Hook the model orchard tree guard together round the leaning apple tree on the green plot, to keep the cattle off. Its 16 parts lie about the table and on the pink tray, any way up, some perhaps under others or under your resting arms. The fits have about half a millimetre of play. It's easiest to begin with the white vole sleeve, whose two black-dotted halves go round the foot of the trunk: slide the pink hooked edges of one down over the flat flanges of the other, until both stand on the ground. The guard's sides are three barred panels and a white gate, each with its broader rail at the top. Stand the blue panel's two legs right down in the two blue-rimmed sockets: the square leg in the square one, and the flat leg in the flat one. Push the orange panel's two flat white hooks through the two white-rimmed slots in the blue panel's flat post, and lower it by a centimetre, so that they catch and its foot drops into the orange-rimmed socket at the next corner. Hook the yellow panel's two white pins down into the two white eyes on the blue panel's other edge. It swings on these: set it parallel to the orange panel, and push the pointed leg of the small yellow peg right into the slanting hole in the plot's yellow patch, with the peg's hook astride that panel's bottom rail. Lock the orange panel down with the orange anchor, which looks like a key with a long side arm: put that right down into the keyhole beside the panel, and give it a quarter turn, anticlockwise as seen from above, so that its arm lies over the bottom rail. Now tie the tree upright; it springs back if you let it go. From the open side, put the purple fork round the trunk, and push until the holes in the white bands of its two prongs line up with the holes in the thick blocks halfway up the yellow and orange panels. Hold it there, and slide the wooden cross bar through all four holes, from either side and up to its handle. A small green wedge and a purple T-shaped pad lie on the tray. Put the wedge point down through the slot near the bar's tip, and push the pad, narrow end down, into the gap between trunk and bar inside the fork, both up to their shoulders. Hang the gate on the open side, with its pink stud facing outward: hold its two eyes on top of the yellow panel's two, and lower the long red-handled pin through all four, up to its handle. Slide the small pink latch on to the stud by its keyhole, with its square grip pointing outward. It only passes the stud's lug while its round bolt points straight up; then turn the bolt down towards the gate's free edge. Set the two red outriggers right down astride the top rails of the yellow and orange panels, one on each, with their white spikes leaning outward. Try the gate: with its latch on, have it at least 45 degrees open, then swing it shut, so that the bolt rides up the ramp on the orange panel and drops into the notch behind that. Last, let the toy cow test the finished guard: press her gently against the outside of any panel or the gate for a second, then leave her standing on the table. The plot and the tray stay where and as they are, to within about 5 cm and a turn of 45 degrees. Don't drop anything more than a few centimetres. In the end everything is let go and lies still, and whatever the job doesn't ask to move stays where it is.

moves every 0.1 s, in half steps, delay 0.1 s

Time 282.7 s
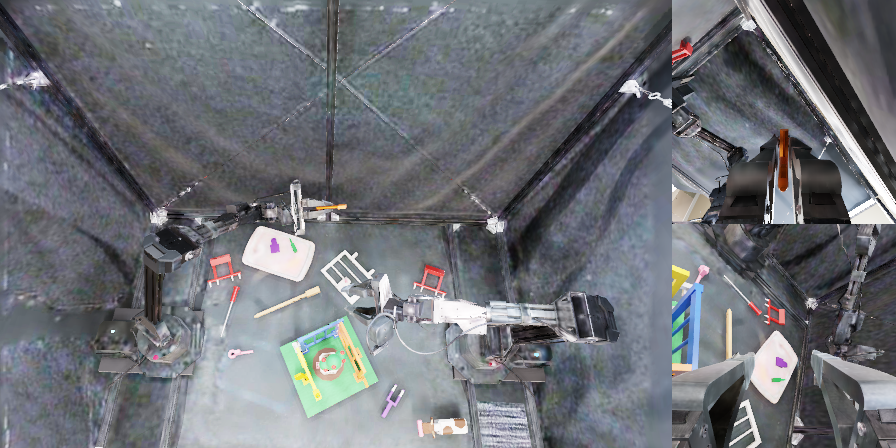C563 R514733316410538522515573434044 L510753390599490504491439579007

R491492539489506525500 L502416486521500478494
R488488538487504529500 L503408483524500475494
R490490534487504524500 L502416486521500478494
R491490536486504525500 L500414483523500476494
R488492535483504527500 L498406480526498474494
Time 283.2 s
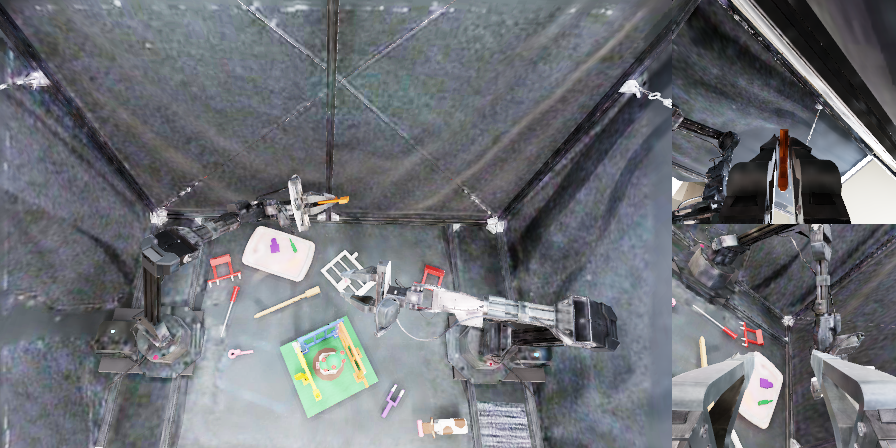C563 R513728323405520522498569428044 L511739388597475502480430568007

R490496534485504523500 L496416481521498478494
R491494536485504523500 L495414476520500476494
R491490536481502526500 L493408476523500474494
R493494535484502522500 L494416477520500476494
R494494536485502523500 L491414474521500475494
